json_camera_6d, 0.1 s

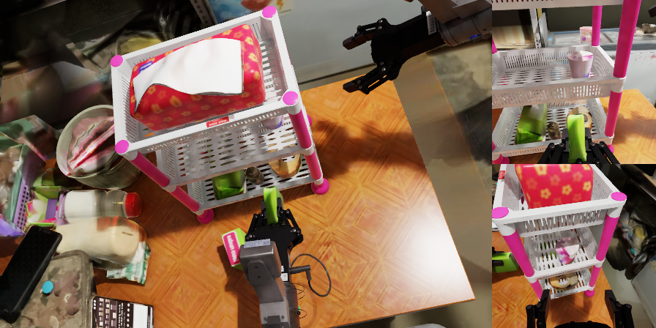R 160 -151 698, -69 22 68, 8 -92 38, 70. L 43 70 768, -2 -83 56, 97 -16 -19, 17. Camera 899, -25 -37 -89
{"right": {"position": [0.160, -0.151, 0.698], "rotation": [-0.715, -0.315, -0.624, 0.077, -0.923, 0.378], "gripper": 0.070}, "left": {"position": [0.043, 0.070, 0.768], "rotation": [-0.252, -0.539, -0.804, 0.967, -0.162, -0.195], "gripper": 0.017}}

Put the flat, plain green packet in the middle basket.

{"right": {"position": [0.160, -0.150, 0.698], "rotation": [-0.716, -0.315, -0.623, 0.077, -0.923, 0.378], "gripper": 0.070}, "left": {"position": [0.004, 0.040, 0.712], "rotation": [-0.280, -0.526, -0.803, 0.954, -0.245, -0.172], "gripper": 0.002}}
